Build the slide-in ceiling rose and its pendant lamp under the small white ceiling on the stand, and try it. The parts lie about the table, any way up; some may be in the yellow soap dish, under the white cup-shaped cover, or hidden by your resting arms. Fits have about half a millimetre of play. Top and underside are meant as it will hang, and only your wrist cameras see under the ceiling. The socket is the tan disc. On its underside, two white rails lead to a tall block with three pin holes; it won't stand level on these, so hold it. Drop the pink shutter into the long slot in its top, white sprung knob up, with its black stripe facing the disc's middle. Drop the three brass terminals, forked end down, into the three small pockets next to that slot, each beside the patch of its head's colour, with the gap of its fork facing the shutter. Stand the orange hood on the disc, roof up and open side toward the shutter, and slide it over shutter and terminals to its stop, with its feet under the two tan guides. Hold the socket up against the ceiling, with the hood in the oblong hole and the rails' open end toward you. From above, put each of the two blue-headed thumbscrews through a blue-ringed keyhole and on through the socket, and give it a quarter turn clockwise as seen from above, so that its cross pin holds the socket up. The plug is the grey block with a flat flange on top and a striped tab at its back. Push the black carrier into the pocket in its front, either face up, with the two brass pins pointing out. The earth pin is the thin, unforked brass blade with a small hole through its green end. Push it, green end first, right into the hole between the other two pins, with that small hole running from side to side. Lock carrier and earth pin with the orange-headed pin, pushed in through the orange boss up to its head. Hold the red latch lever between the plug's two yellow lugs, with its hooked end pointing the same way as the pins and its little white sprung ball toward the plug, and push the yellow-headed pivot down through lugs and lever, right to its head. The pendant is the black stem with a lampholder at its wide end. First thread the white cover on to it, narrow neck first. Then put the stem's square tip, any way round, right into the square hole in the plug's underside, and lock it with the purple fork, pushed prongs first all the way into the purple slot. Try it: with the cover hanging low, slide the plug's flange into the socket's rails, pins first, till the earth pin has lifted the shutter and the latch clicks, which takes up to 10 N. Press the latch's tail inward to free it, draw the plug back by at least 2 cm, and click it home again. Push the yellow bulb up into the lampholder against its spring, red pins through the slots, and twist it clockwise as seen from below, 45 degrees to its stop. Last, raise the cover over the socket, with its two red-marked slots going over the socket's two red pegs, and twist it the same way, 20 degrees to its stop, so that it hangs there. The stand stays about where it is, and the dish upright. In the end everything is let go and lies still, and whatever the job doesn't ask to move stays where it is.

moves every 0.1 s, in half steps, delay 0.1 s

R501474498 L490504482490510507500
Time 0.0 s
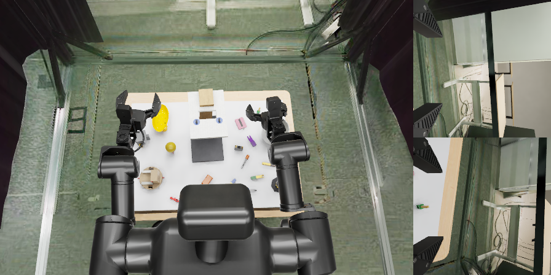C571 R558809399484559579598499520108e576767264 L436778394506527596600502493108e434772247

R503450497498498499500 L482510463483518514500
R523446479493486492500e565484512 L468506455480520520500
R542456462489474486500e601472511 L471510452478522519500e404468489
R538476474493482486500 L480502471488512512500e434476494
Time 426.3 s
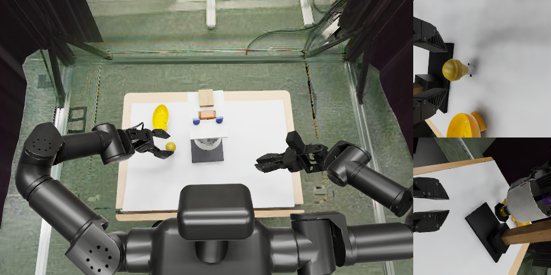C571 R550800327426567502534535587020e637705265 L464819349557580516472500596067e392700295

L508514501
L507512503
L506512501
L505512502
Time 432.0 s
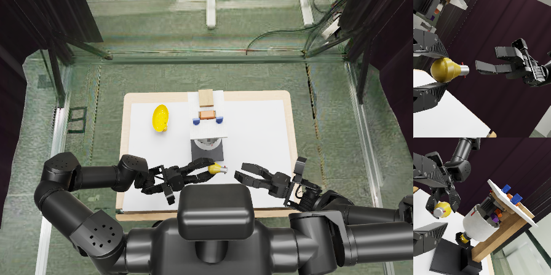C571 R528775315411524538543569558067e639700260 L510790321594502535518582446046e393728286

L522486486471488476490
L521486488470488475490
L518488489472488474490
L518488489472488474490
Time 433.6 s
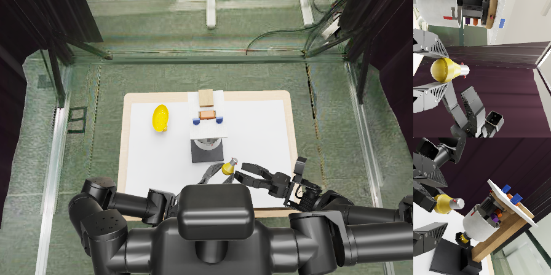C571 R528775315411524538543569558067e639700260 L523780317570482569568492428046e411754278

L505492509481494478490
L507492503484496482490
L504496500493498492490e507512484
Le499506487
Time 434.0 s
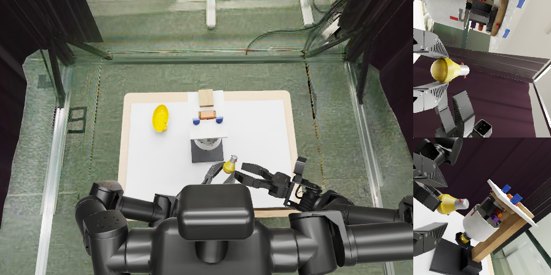C571 R528775315411524538543569558067e639700260 L524779318566481573569476431046e415758277

hold
L496502505
L497502503
hold
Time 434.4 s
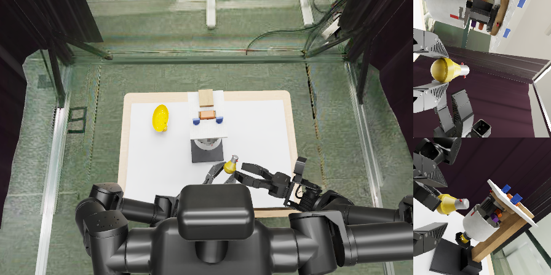C571 R528775315411524538543569558067e639700260 L524779318565481573569475432046e415758275

hold
R487504505
R476506509
R474504508
R486500507
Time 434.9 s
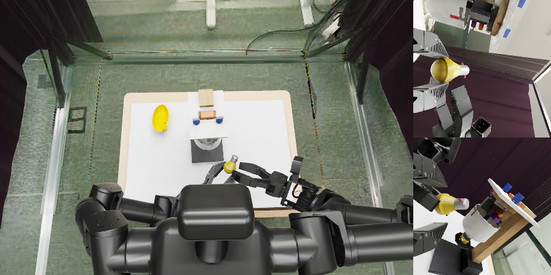C571 R525776316411524538543569558067e638703260 L524779318565481573569475432046e415758275

R489502506
R489504506
R487502505
R487502505
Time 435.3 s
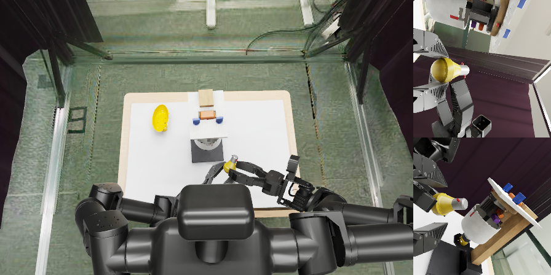C571 R523776317411524538543569558067e638706260 L524779318565481573569475432046e415758275

R487502505
R487502505
R492502503
hold
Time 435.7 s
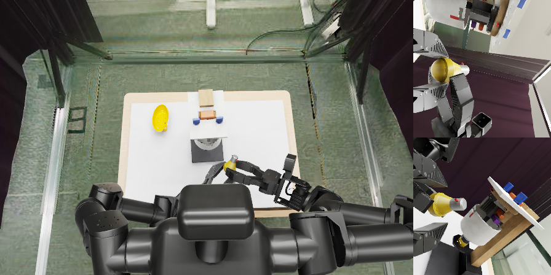C571 R520777318411524538543569558067e637708260 L524779318565481573569475432046e415758275

hold
hold
hold
R500500500500498500465
R500500500500498500465
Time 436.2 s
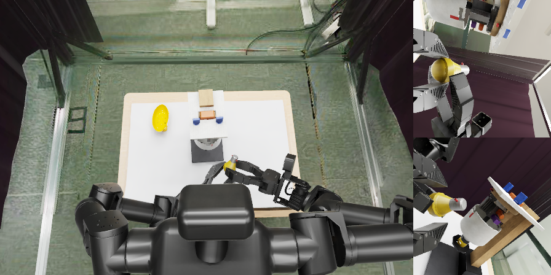C571 R520777318411524538543569558064e637709260 L524779318565481573569475432046e415758275

R499498502500500500473
R500500500500500500489
R502500501500500500489
R502500501500500500489
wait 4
L503498499500500500518
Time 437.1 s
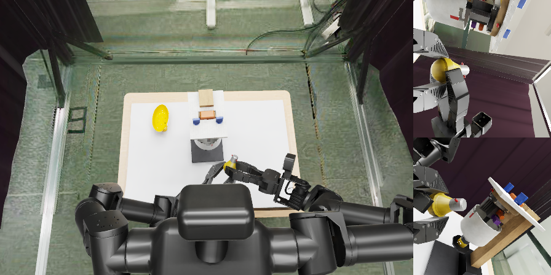C571 R520777318410524538543569558044e637709261 L524779319565481573569475432045e415758275

L504498500500500500518
L488504483500500500515
L471510467500500500507
L449524468489498504500
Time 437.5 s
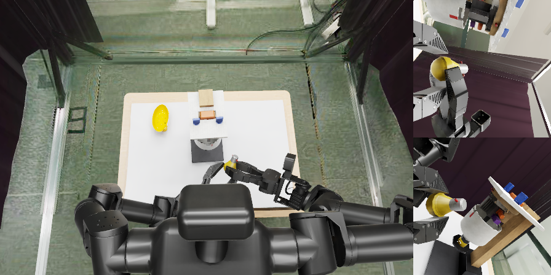C571 R520777318410524538543569558044e637709261 L523779316566480573569476432061e414758274

L439532475480496506500
L442532478480496506500
L445532481479496508500
L440536488474496510500
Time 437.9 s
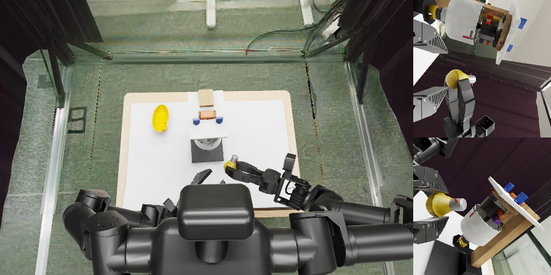C571 R520777318410524538543569558044e637709260 L511785312564491576571470437062e405754269

L445532490476498509500e451468473
R490512493507502494490 L446530489479498508500e451468471
R482526487515506487490 L439534490476496509500
R478530481514506489490 L443532490476496509500
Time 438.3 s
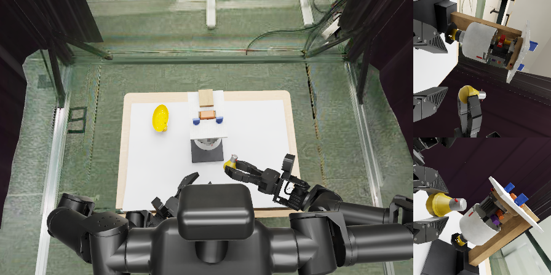C571 R520778318412525540546564561044e637711260 L499792310562508578575465444062e395748265

R479544497514508489490 L456526491481498507500
R478560519515510487490 L462522492482498505500
R476566524515510487490 L461522493484498506500
R477564527517510486490 L478512495491498505500
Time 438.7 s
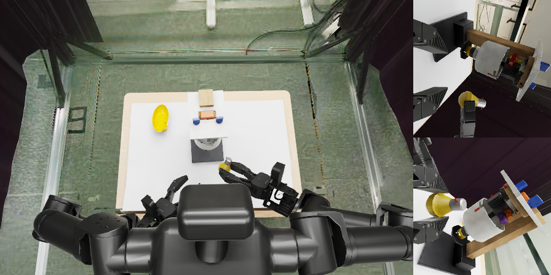C571 R516787320417528548556552565044e633723258 L489797308560522577578461450062e389741262

R479562532517512486490 L492504499
R480560535517512488490 L500502500
R482560536517510486490
R483562538518512484490
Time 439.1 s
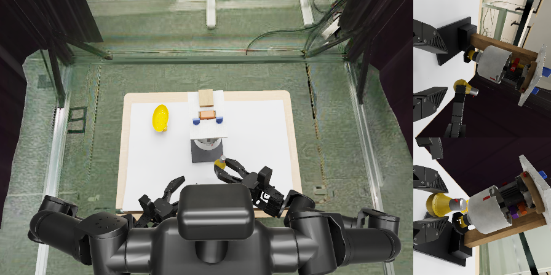C571 R512799327425529559566537566044e625737257 L488798308559525577579461452062e387740262

R483556536517512486490
R481556537517510488490
R481558542517510486490
R481554542517512486490
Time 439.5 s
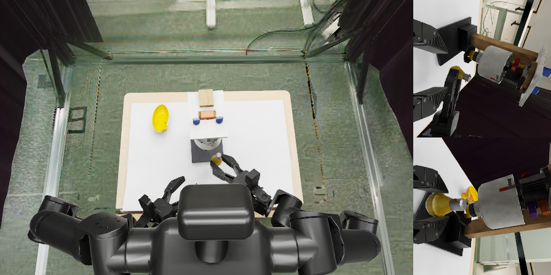C571 R509811335433529568574521564044e615749256 L487798308559525577579461452062e387740262

R479548546517512488490
R479546546517510488490
R482538540514508489490
R485530533510508492490
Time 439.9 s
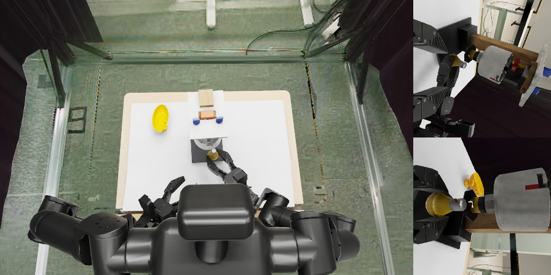C571 R506821343441526576580506560044e603758257 L487798308559525577579461452062e387740262

R489516519506504496490e466520498
R488508517
R488506517500502500490
R486508516
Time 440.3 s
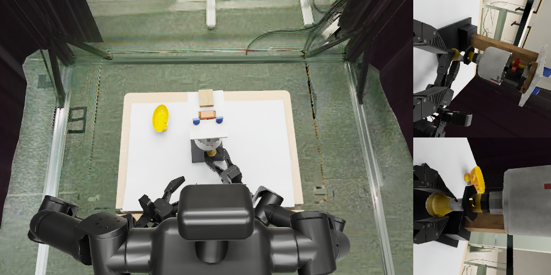C571 R504824348443525579581501558044e597761258 L487798308559525577579461452062e387740262

R486502516503500499490
R489502515
R488502512
R488502512
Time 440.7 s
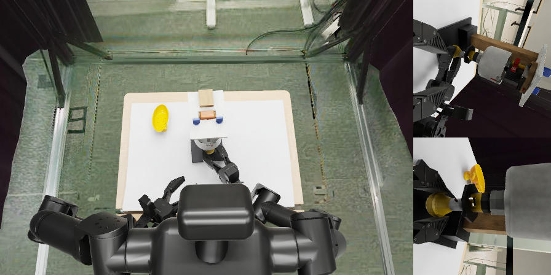C571 R502824351444524579582500558044e594763259 L487798308559525577579461452062e387740262

R488502512
R492502507
R495500502
hold
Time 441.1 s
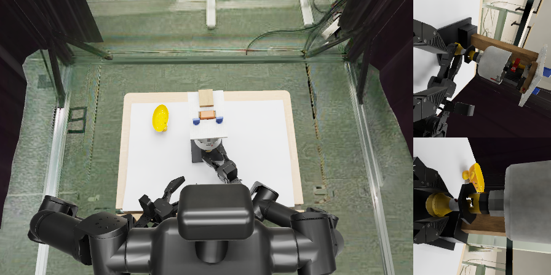C571 R500825353444524579581500558044e592763260 L487798308559525577579461452062e387740262

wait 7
R500500496498502499490
R500500491496502500490
R501498492
R504504495
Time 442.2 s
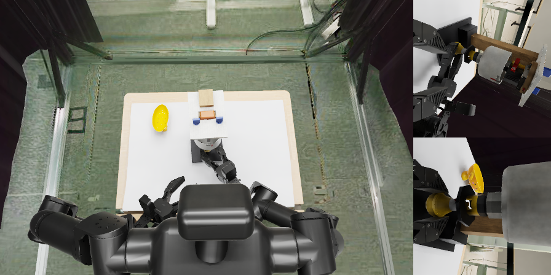C571 R499824352444525579582501557044e593763260 L487798308559525577579461452062e387740262

R503504497
R503504497
R503504497
R503504497
R503504497
R503504499
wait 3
R502496501503500499490
R502490501
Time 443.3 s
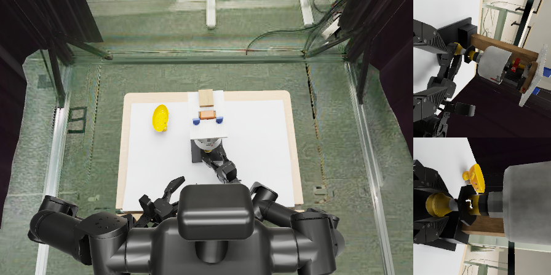C571 R500824352444526579582501557044e593763260 L487798308559525577579461452062e387740262

R502488501
R500488500
R500488500
R500488500
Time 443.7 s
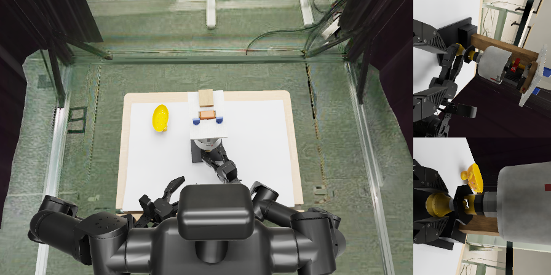C571 R500822352445525579582500557044e594762260 L487798308559525577579461452062e387740262

R500488500
R498488499
R500490500
R500490500
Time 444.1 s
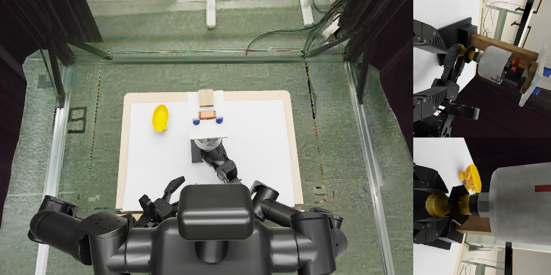C571 R500820352444525579582500557044e596762260 L487798308559525577579461452062e387740262

R500488500
R500486500
R500486500
R502488501
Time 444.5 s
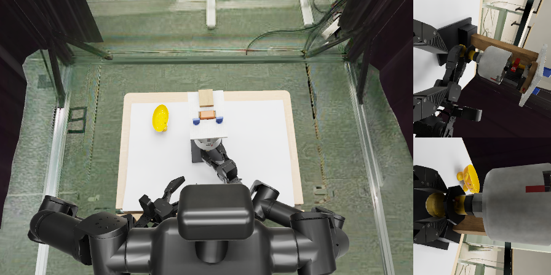C571 R500818352444525579582500557044e597761260 L487798308559525577579461452062e387740262

R502488501
R502486501
R499488502
R498492504
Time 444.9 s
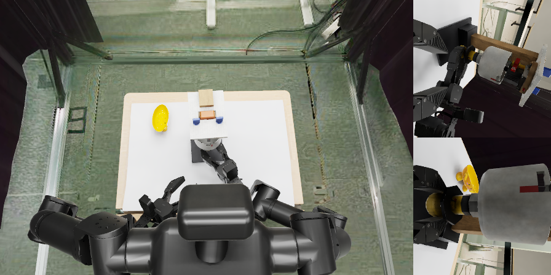C571 R500817352445526579582500557044e598760260 L487798308559525577579461452062e387740262

R498492504
R498492504
R498492504
R498492504
R498492504
R499494502
R499494502
R499494502
R499494502
R499494502502492501490
R497494501502484501490
R500496504502480501490
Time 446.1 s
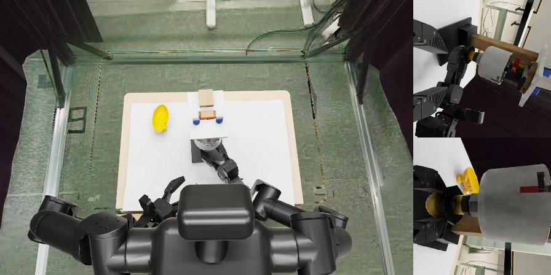C571 R500817351442526577580500561044e599760261 L487798308559525577579461452062e387740262

R500496504502480501490
R500496504502480501490
R500496504502480501490
R500496504503480499490
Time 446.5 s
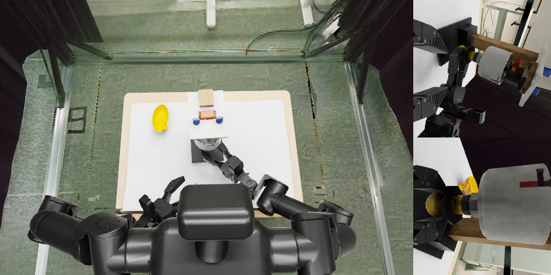C571 R500817351431525567570501572044e603757264 L487798308559525577579461452062e387740262

R501496503503482499490
R501496503502482501490
R499496502502480501490
R500496504502480501490
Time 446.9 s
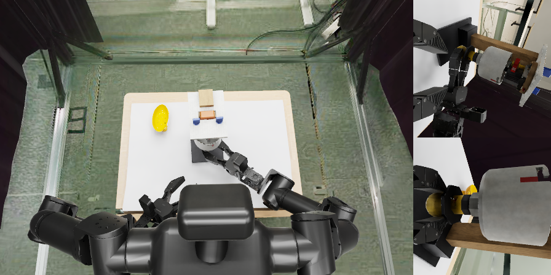C571 R499817351422525557559500581044e604756267 L487798308559525577579461452062e387740262

R500496504500480500490
R500496504500480500490
R502496505502480501490
R502496505502482501490
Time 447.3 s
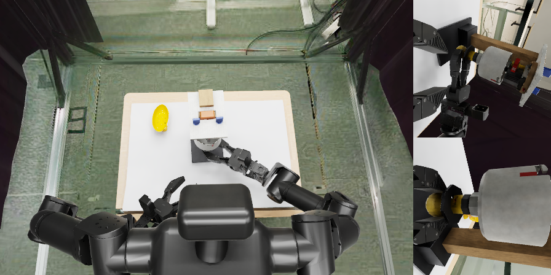C571 R499817350414525545546501589044e604754271 L487798308559525577579461452062e387740262

R499496506502482501490
R496496505502480501490
R498496505500480500490
R498496505500482500490
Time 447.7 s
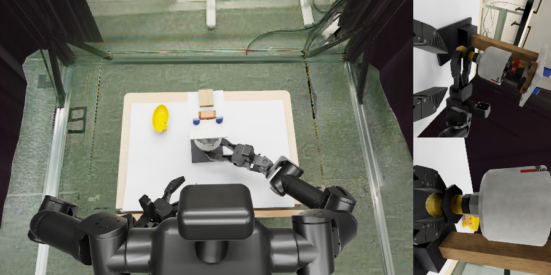C571 R500817350409525532533500594044e603754275 L487798308559525577579461452062e387740262

R499496506502482501490
R498496504502476501490
R498496504500472500490
R499496508500474500490
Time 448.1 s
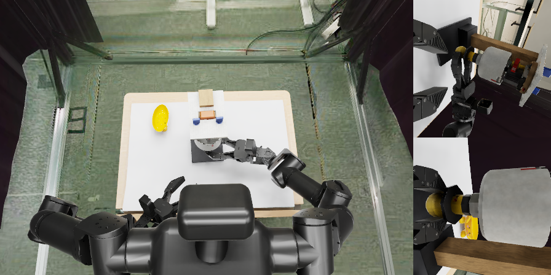C571 R500817349405526516517500599044e599753280 L487798308559525577579461452062e387740262

R499496508502476501490
R497496507502476501490
R497496507502478501490
R500500500500500500490
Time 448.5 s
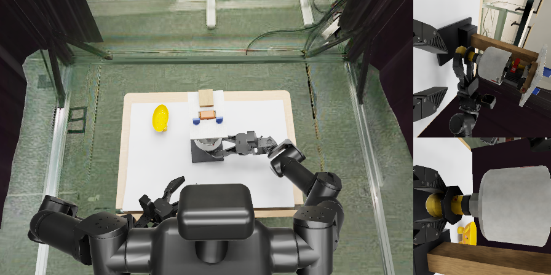C571 R500817349403525499499500600045e592754286 L487798308559525577579461452062e387740262

R500500500500500500490
R500500489499494502490
R499500502
hold
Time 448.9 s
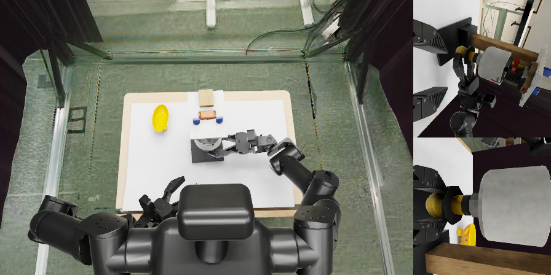C571 R499817349403525498498500600045e590754288 L487798308559525577579461452062e387740262

hold
hold
hold
R500500500500500500516
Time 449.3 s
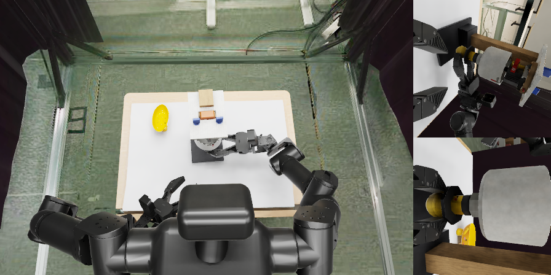C571 R500817350403525497497500600045e589754288 L487798308559525577579461452062e387740262

R500500500500500500516
R500500500500500500513
R500502500499500497506
hold
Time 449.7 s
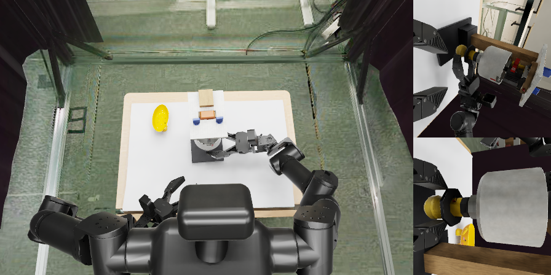C571 R499816349403525497497500600058e589754288 L487798308559525577579461452062e387740262

R504504500
R505508498
R503508497
R527502499
